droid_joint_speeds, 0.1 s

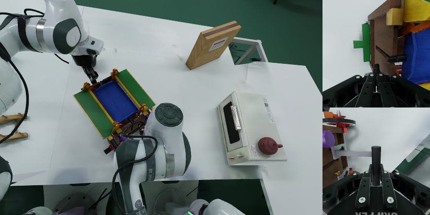R joints -36 -58 63 -133 50 93 58, 296 -72 180, -1 2 -100, -78 -62 0, 18. L joints -25 19 8 -89 -14 98 42, 585 187 200, -19 -15 -97, -76 -60 24, 1. Camera 150 11 868, 43 -18 -89, -2 -98 19

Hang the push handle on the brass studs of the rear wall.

[-0.02, 0.01, 0.03, 0.03, 0.01, 0.03, 0.02, 1.00, 0.00, 0.00, 0.00, 0.00, 0.00, 0.00, 0.00, 0.99]
